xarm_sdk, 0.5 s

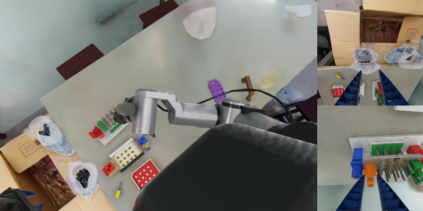R 454 -75 111, 49 6 -87, -8 100 3, 24. L 350 311 190, 15 -5 -99, 99 9 14, 35. Camera 142 -1 886, 28 -23 -93, -64 -76 0
right.set_servo_cartesian([454.2, -74.6, 111.1, 178.1, 29.8, -176.3])
right.set_gripper_position(206)
left.set_servo_cartesian([350.2, 311.3, 190.5, 171.8, 3.4, 94.9])
left.set_gripper_position(293)

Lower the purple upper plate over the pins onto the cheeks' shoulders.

right.set_servo_cartesian([439.7, -77.5, 139.1, 178.3, 30.0, -176.3])
right.set_gripper_position(208)
left.set_servo_cartesian([350.2, 311.3, 190.4, 171.8, 3.4, 94.9])
left.set_gripper_position(289)
